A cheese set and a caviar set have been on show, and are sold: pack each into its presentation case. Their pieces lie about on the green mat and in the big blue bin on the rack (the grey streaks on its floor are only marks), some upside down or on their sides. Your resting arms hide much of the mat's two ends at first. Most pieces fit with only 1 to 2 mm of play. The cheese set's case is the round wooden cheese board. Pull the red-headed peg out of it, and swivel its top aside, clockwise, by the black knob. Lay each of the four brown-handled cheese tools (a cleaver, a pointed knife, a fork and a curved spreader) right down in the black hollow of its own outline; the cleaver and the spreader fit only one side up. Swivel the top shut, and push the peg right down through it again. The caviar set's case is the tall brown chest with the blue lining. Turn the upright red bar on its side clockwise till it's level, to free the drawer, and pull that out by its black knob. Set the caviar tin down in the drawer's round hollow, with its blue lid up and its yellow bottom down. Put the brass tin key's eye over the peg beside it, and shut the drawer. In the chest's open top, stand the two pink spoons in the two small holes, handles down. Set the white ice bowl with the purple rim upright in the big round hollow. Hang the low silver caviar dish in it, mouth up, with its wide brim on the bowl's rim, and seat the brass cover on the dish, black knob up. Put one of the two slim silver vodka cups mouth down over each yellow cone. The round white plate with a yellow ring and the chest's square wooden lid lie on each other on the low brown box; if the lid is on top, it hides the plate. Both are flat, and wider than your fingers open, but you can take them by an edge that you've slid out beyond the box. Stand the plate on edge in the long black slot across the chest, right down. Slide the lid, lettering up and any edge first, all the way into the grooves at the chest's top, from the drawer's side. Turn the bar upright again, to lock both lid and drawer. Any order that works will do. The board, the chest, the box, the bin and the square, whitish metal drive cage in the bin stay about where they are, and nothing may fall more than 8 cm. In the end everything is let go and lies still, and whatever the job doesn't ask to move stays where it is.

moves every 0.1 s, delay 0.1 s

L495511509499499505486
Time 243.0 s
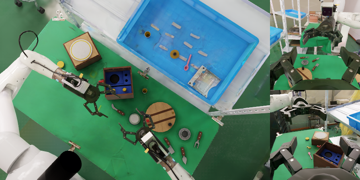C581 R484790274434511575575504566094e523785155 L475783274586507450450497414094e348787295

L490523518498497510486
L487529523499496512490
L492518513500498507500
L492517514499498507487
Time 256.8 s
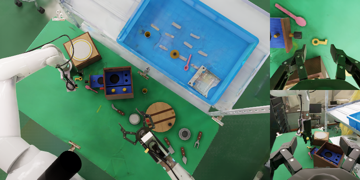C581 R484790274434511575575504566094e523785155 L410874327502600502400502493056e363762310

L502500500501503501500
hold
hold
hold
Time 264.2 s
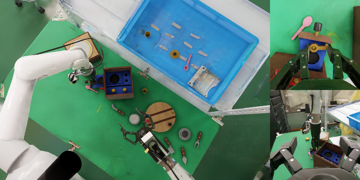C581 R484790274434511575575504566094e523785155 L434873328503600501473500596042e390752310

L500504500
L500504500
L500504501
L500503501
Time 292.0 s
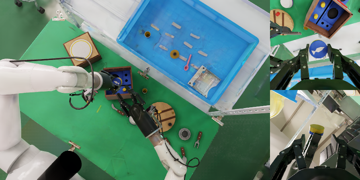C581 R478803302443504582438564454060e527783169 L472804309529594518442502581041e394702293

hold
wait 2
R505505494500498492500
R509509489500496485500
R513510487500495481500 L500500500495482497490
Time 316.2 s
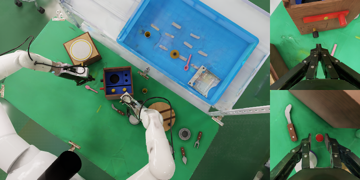C581 R488878291476594524574502567032e521758219 L437867323556582495490500400000e340753303

R501465502
R502475503
R503491502
hold
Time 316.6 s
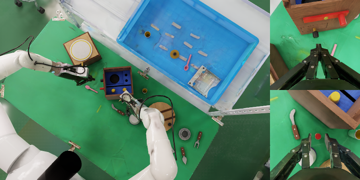C581 R488868292476594525574501567032e522753218 L437867323556582495490500400000e340753303

hold
hold
R514499493499501499495
R528498487498501498495
R536498484498502498500
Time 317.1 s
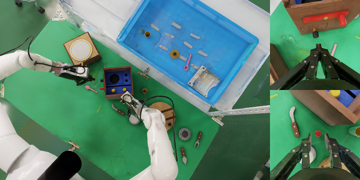C581 R491868290476594524574502567030e523752217 L437867323556582495490500400000e340753303

R522498491
R521498491499501499494
R527498488499501499494
R535498484498502498495
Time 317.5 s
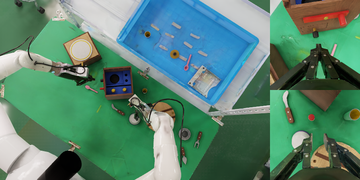C581 R502868285478595522575501567025e525752213 L437867323556582495490500400000e340753303

R522498491
R521498492499502499494
R527498488499502498494
R535498484499503497500
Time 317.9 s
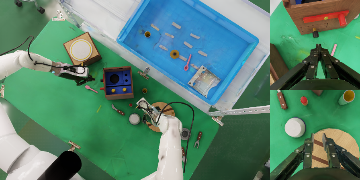C581 R512868280481596520576501565019e527751210 L437867323556582495490500400000e340753303

R522498490
R523498490499501498494
R528498487499501498494
R535498484499503498500e504503490
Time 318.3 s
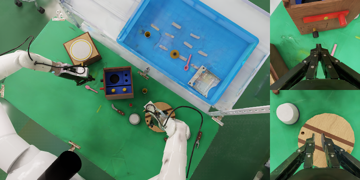C581 R522867275484597519577500564014e528751207 L437867323556582495490500400000e340753303

R521498491
R521500489499501498500
R526500486499501497500
R532499484499502497500
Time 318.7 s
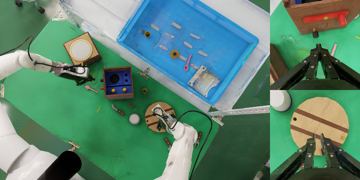C581 R533867270487597519578498562012e530751204 L437867323556582495490500400000e340753303

R522499490
R517498493500501498488
R515498493500501498488
R518499493500501498495
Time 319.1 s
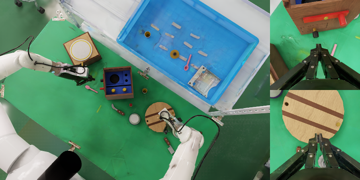C581 R541866266490598518579497561002e530751202 L437867323556582495490500400000e340753303

R515499494
R510499495500501499500
R507500496
R508500497
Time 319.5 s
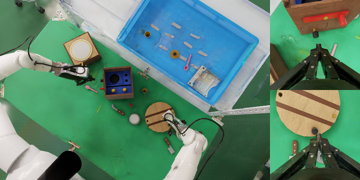C581 R546866264492598518579495561000e531751201 L437867323556582495490500400000e340753303

R509500497500500499500
R506500497
R506500497500501499500
R504500497
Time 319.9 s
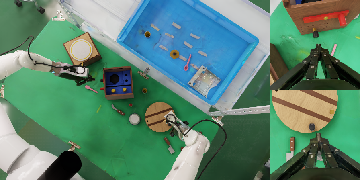C581 R549866262493598518579494561000e531751201 L437867323556582495490500400000e340753303

R503500499
R502499500
R502499501
R502499501
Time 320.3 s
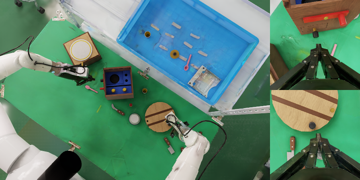C581 R550866262493598518580494560000e531751200 L437867323556582495490500400000e340753303

R502500501
hold
hold
hold
